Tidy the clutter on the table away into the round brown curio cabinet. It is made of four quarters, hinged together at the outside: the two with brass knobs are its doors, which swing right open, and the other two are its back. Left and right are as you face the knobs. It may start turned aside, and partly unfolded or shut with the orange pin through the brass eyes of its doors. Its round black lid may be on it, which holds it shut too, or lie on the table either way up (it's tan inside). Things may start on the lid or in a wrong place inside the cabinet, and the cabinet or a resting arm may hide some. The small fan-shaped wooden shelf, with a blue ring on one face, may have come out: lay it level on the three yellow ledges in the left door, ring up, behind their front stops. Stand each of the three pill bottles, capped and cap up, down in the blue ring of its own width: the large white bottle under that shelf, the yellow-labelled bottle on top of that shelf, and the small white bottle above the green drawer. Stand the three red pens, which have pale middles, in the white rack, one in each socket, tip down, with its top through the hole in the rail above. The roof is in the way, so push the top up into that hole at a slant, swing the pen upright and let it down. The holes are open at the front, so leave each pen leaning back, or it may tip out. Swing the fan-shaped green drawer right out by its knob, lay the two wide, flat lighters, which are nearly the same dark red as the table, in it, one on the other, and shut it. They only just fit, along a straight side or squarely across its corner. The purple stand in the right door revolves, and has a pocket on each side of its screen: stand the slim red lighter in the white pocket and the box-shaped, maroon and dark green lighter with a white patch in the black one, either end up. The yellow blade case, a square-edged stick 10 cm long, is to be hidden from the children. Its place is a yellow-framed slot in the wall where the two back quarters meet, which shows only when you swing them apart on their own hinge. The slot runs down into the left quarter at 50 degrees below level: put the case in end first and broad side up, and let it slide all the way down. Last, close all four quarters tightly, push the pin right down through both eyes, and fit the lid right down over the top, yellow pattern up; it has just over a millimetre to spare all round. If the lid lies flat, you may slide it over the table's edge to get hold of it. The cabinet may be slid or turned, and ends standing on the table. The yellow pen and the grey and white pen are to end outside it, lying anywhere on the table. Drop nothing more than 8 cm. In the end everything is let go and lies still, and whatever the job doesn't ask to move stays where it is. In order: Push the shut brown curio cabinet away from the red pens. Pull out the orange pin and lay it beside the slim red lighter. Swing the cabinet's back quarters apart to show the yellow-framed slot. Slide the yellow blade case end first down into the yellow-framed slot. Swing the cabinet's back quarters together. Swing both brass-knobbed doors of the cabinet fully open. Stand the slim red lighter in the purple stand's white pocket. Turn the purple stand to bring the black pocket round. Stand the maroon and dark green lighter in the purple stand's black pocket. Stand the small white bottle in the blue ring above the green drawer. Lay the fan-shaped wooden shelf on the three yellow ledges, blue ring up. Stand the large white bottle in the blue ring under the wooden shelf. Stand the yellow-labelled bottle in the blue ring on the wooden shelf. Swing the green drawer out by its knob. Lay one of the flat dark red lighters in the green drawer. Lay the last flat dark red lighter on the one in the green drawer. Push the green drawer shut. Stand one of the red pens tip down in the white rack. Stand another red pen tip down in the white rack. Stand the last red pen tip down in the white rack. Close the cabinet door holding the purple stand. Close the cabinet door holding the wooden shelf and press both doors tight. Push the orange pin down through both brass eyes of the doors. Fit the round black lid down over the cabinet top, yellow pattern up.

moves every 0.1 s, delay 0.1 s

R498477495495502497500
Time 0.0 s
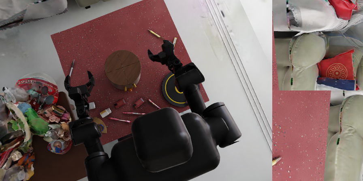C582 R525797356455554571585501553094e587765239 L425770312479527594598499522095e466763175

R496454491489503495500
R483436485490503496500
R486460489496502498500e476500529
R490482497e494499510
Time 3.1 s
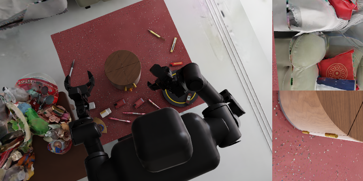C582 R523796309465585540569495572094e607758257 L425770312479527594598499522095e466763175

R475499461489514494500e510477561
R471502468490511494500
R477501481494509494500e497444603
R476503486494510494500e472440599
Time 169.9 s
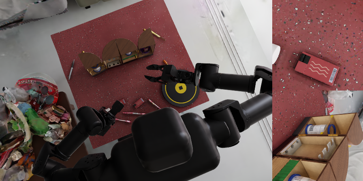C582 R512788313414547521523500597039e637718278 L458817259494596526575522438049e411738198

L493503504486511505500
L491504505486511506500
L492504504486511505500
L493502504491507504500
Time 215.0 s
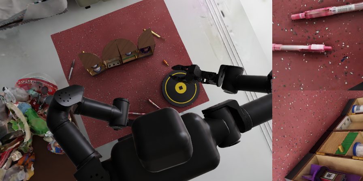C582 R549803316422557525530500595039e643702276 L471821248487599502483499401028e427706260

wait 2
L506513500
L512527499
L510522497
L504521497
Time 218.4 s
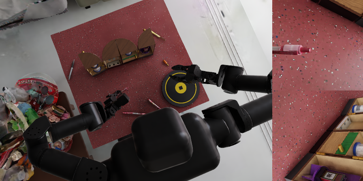C582 R549803316422557525530500595039e643702276 L475819290522578558566532432009e403718223

L499499525509486489492
L497500525509486490492
L499499524508487489492
L500499524508487489492
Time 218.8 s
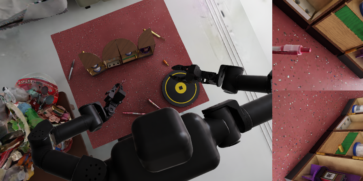C582 R549803316422557525530500595039e643702276 L474818301520566572582529451009e405724220

L499499525509486489492
L500500524509486489492e515526495
L499500524508486489492e517527495
L499499524509486489492
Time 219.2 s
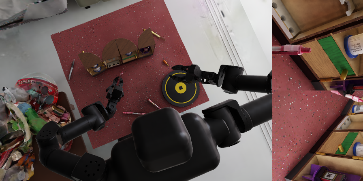C582 R549803316422557525530500595039e643702276 L474816311514553584594520471009e410733219

L499499525509486489492
L499501522508487490492
L499500519507489491492
L499501514505491493492
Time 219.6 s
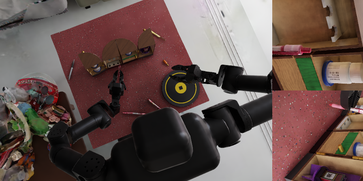C582 R549803316422557525530500595039e643702276 L474815321505540591599508491009e418742220

L499501508502495497492
L499500507502496497492
L498499508503496496492
L500500508503496496492
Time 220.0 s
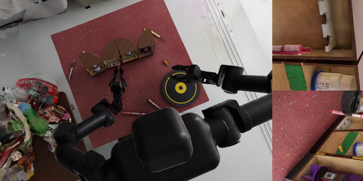C582 R549803316422557525530500595039e643702276 L474815325500536593600502500009e423747221

L500500507503496497492
L500499507503496497492
L499500507502496497492
L499500506502496498492
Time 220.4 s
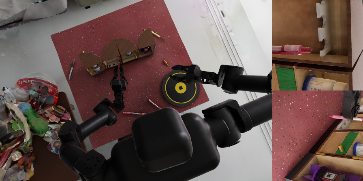C582 R549803316422557525530500595039e643702276 L474815328496532595600497505009e427749221

L499500503
hold
hold
hold
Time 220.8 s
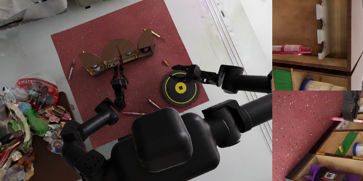C582 R549803316422557525530500595039e643702276 L473815329494531595600496508009e429751222

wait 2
L499499504501500500509
L497499508
L498499510502501500500
L497498511503501501500
L498499507
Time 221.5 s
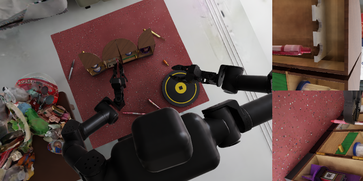C582 R549803316422557525530500595039e643702276 L472815332494529596600496507009e430751223

L500499503
L501494502
L500489502
L499486503
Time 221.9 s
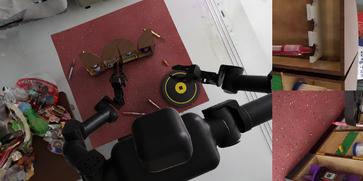C582 R549803316422557525530500595039e643702276 L472813333494527596600496507009e430751223

L499486503
L500486503
L499486502
L500491502
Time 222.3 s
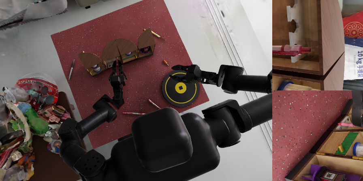C582 R549803316422557525530500595039e643702276 L472808334494527596600496507009e427749224

L500496501
L500499501501500500500
L500500502503500501500
L500501502504500501500
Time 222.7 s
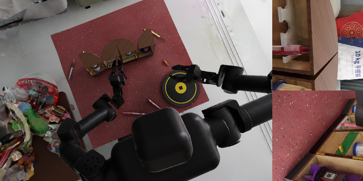C582 R549803316422557525530500595039e643702276 L472806335494526596600497507009e426748224

L500501501504500501500
L500501501504500501500
L500501501504500501500
L500501501503500502500
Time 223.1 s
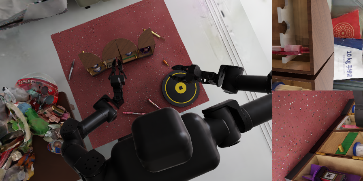C582 R549803316422557525530500595039e643702276 L471806335494520598600498507009e429750224

L500501502503500502500
Le506505497
Le503504496
L500503499
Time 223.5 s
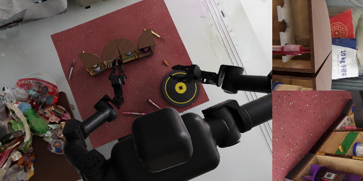C582 R549803316422557525530500595039e643702276 L471806336493516598600500507009e431752224

L501505499
L501506499
L501506500499500499500
L501505500
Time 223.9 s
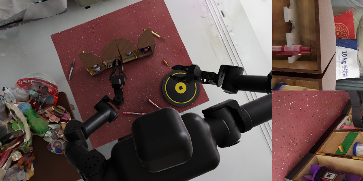C582 R549803316422557525530500595039e643702276 L471808336493516598600499507009e432753223

L501505500
L501505500498500499500
L500506501496500499500
L501503501
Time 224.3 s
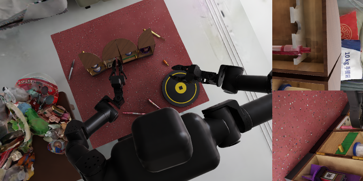C582 R549803316422557525530500595039e643702276 L471810336493518598600498508009e433753223

hold
hold
hold
L501502500
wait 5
L500501499
L500500499
hold
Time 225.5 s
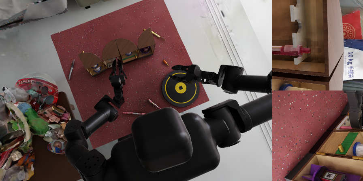C582 R549803316422557525530500595039e643702276 L471810336493520598600498507009e432753223

hold
R491504489499499494491 L500500499500500500514
R482507478498497488491 L500500499500500500508
R476501478498496490493 L500499500501500500505
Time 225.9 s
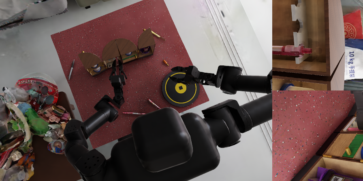C582 R548805313426563523529499596035e643702276 L471811336493521598600498507014e432753223

R476501479498497490500 L500501499
R475504476498497488500 L500504498
R475501477498497490500 L501504498
R475501479498497490500 L501504497
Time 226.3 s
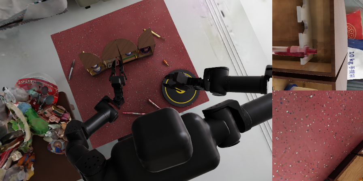C582 R540808303438576518525498597031e641707277 L471812335493520598600498507017e433753223

R475504477498497488500 L501505495
R474501479499497490500 L501505495
R475501479499496490500 L502503489
R475504477498496488500 L502500483
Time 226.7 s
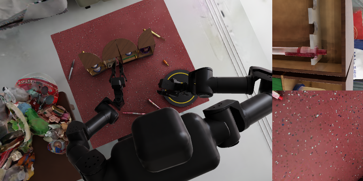C582 R532811293452587513521497598031e634722279 L471814333493520598600498507017e434754222

R475502480498497490500 L501500482
R476503482499497490500 L498498479499502500500
R477506480499497488500 L496494475499503500500
R476505480498497490500 L494495477
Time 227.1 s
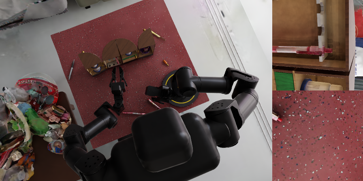C582 R524814283468594509515496599031e617741281 L471814325495521598600499506017e430753217

R479506483498498490500 L491490478498504500500
R482507483498499489500e452510517 L485486475497507500500
R482509480497497488500e454498528 L478483474497508501500e465474471
R489508488499497491500 L487486482498506500500e478482478
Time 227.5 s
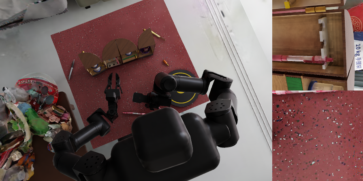C582 R515815274481598504512498599031e595752283 L466811314502525597600500498017e419746210

R488507488500498491500 L487486482498505500500
R486507483499498489500e459490522 L486484478498507501500
R482507479498497488500e450486523 L479483474497507502500
R489505490500497491500 L487487483498505501500
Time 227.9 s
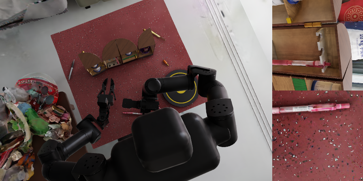C582 R509818267495600501509499600031e580749290 L460806305511529595599501489017e410737201

R489506489500497492500 L487486483498505500500
R486507484499498490500 L485484478497507500500
R482507479498497488500e445482507 L478484474497507501500
R488506489500498491500e459480509 L487487483498505501500
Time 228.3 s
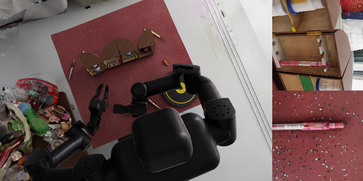C582 R504820259509600498505501600031e564746293 L454801296519533592598501480017e403726193

R496503502502499496500 L486487483498505501500
R502502503 L485484478498507501500
Re495488510 L478483474497507502500
Re494484512 L486487483498505501500
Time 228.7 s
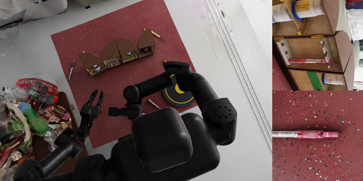C582 R502821257514599498505501600031e555742295 L448796287527538589596501470017e400715184

R499499504 L485487484498505501500
L485485478498507500500
Re495488508 L479484475497506501500
Re494485510 L486487483498505501500
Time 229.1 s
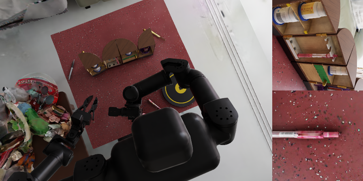C582 R502821257515599498505501600031e553738298 L442791277535542584592500462017e399704176

R500499504 L488488488499504501500
R501500502 L489489488499504501500
L488489489499504501500
Re497492505 L492490492500503501500
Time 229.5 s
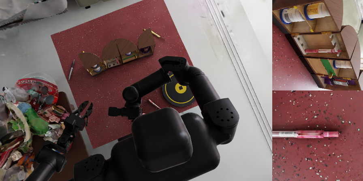C582 R502821258514599499504500600031e551734300 L437788270540545580590499456017e401697170

Re496491505 L493492495500502501500
L495494495
L495494496500502500500
L496494496
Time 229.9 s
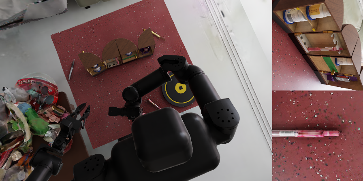C582 R502821258514599499504500600031e550732301 L435786267542546578588499453017e401693168

L494495497500502501500
L495495497
L495496499
L498497500
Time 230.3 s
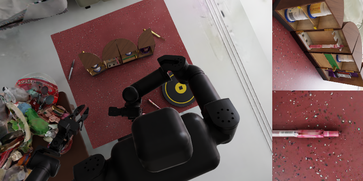C582 R502821258514599499504500600031e550732301 L434785265543547577587499451017e402691167

Re498496502 L499498501
Re498496502 L499498501
L500498501
L500498501
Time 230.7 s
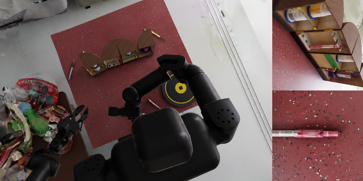C582 R502821258514599499504500600031e550731301 L433784265543547577587499451017e402691167

L500498502
L500498502
L500498501
L500498502
L500498502
L500498502
L500498502
L500498502
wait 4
R496514500
R491529500
R495524499
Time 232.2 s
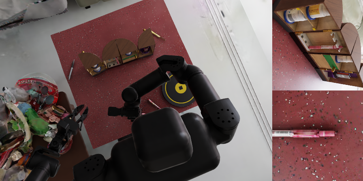C582 R500824258514599499504500600031e549732300 L433784265543547577587500451017e402691167

R499521499
R499526500e502519485
R502523499e504519485
R502514496
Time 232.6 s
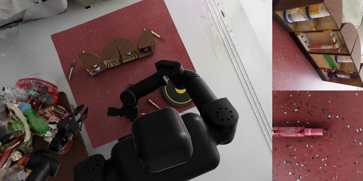C582 R499834258514599500503499600031e547737295 L433784265543547577587500451017e402691167

R500506499500500501469
R500502500500500501469
R500500500500500500478
R500500500500500500492
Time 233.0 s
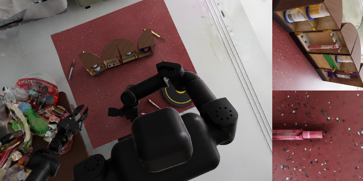C582 R499836258514599499504500600009e548739294 L433784265543547577587500451017e402691167

R500500500500500500492
R500500500500500500492
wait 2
R499479503501501502492
R497458506502502503492
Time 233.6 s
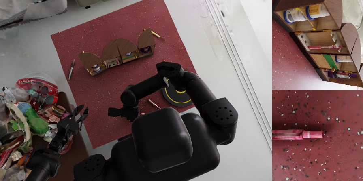C582 R499834258514599499504500600009e549739294 L433784265543547577587500451017e402691167

R489466517505505509492
R483485525507508514492
R485495527508510514492
R485496524507509514492
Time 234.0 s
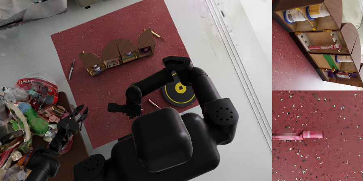C582 R495824266501600507513493599009e557737300 L433784265543547577587500451017e402691167

R486497524507509514492
R486497525507510514492
R485497523507509514492
R486497524507509514492
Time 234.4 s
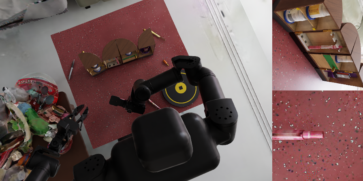C582 R488823277482596519528486595009e567739301 L433784265543547577587500451017e402691167

R486498524507510514492
R486498524507510514492
R486498524507509514492
R487498525507509514492
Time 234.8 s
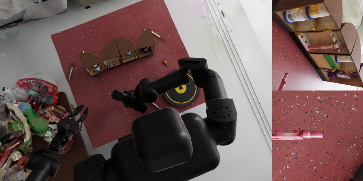C582 R481821287466588533544484588009e574742299 L433784265543547577587500451017e402691167

R488498525507509514492e515514486
R488499524507510514492e512515484
R488500525507511514492
R488500526508510513492
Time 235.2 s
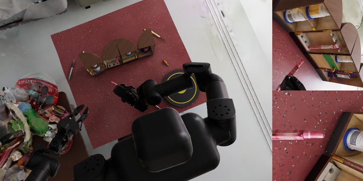C582 R475820298454575548559486580009e579746294 L433784265543547577587500451017e402691167

R488501525508509513492
R487500524507509513492
R488501525507510513492
R487500526507510514492e491517477
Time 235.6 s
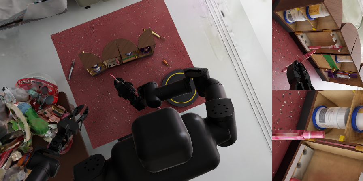C582 R469818309448558562571490569009e578751289 L433784265543547577587500451017e402691167

R494502515504506507492e495512483
R496503513503505506492
R492498517505506509492
R493501517505506508492
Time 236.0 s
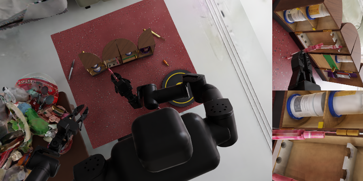C582 R465817316446546571578496562009e575755283 L433784265543547577587500451017e402691167

R497503509503504504492
R498502508502503503492
R497500508502503504492
R497500509503503504492
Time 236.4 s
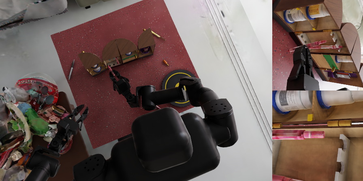C582 R462817320447539575582500558009e571757279 L433784265543547577587500451017e402691167

R497501507502503503492
R498501507502503503492
R497500507502502504492
R498501507502502503492
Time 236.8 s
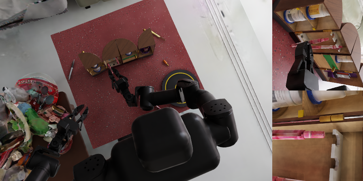C582 R461817323448533579584503555009e567758276 L433784265543547577587500451017e402691167

R499501505501502502492
hold
hold
hold
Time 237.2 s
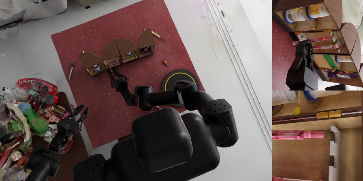C582 R460817325448531580585505553009e565759274 L433784265543547577587500451017e402691167

hold
R499499503501500500509
R498499507502500500500
R498498510503500500500
R498497511503500500500
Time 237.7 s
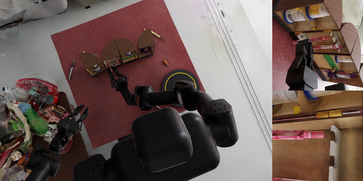C582 R460817326448530580585504553009e564759274 L433784265543547577587500451017e402691167

R499498507
R500498504
R499493503
R499488503
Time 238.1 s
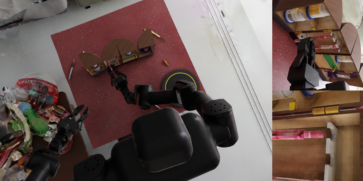C582 R459817328448528581585503553009e564758275 L433784265543547577587500451017e402691167

R499485504
R500486504
R500486503
R500487503
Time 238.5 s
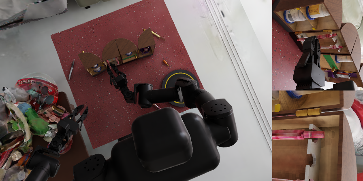C582 R459811329448528581585503553009e566757277 L433784265543547577587500451017e402691167

R499491503
R500496502
R501499503502500501500
R501500503504500501500
